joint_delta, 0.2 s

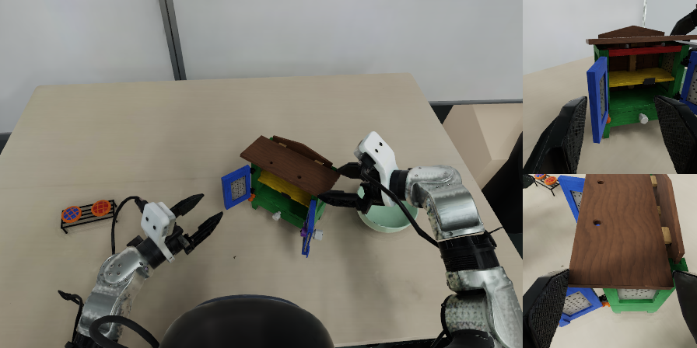R joints -66 -60 26 24 44 43 62, 384 -143 189, 43 75 -50, 82 -56 -13, 73. L joints -21 33 -2 -10 -35 14 -31, 352 76 165, 69 -72 8, -72 -69 0, 49. Camera 19 2 671, 63 -3 -78, -2 -100 2

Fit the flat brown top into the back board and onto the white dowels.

R495501505511493495507459 L500500500500500500500501
